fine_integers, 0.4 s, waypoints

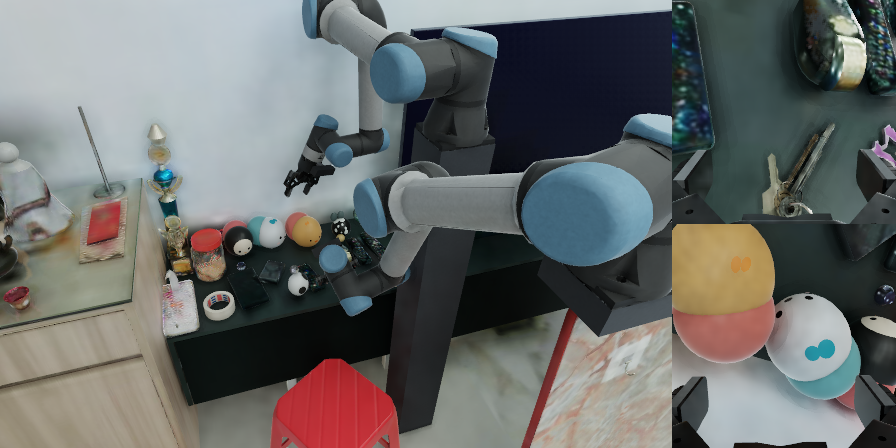R 299 -727 353, 39 -7 -92, 83 46 31, 84. L 234 -424 208, -24 -58 -78, -95 -2 31, 85. Camera 562 623 1212, -24 -77 -59, -96 29 0
29908,-72661,35253,14442,23476,2032,8449,23365,-42435,20779,18591,-16485,2840,8496

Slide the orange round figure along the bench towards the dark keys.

29767,-73499,32032,14344,23540,2052,8469,23355,-42408,20754,18593,-16484,2864,7700
